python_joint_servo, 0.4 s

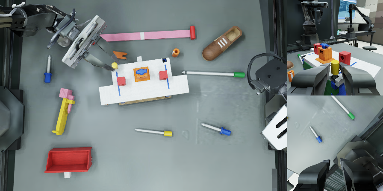R joints -6 -33 35 1 91 47, 11 -298 208, -2 -8 -100, 63 -78 5, 19. L joints 53 30 30 -91 90 149, 148 79 120, -60 -80 1, -80 60 0, 14. Camera 24 -4 714, 7 0 -100, 0 -100 -1
right.servo_j([-0.105, -0.573, 0.615, 0.009, 1.591, 0.813])
right.gripper.move(0.019)
left.servo_j([0.929, 0.527, 0.519, -1.582, 1.562, 2.604])
left.gripper.move(0.014)

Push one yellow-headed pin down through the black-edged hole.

right.servo_j([-0.108, -0.542, 0.615, -0.002, 1.593, 0.818])
left.servo_j([0.927, 0.555, 0.519, -1.578, 1.550, 2.633])
left.gripper.move(0.000)
